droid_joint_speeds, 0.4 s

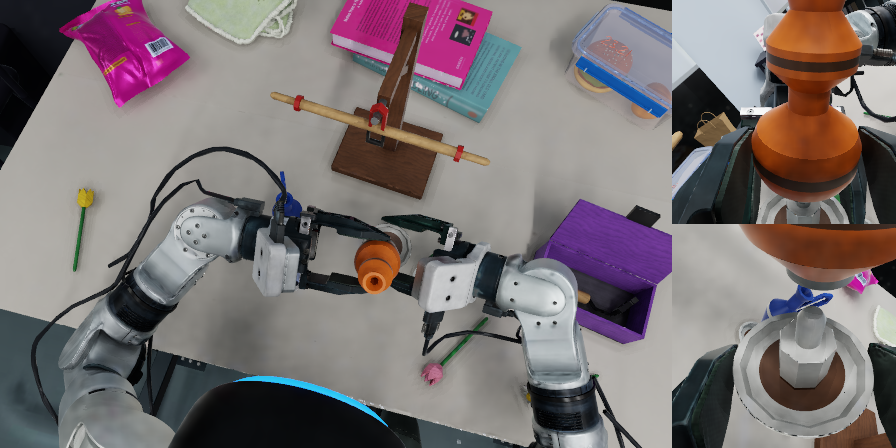R joints -34 -36 10 -12 11 -1 68, 275 -18 170, 14 94 -31, 83 6 56, 56. L joints -32 41 -14 -21 -28 -4 -56, 238 -9 226, 4 -100 1, -81 -4 -58, 46. Camera 88 -9 693, 36 9 -93, 25 -97 0

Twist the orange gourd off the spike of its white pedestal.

[0.01, -0.01, -0.01, -0.01, 0.01, 0.00, 0.00, 0.52, 0.00, 0.00, 0.00, 0.00, 0.01, 0.00, 0.00, 0.61]
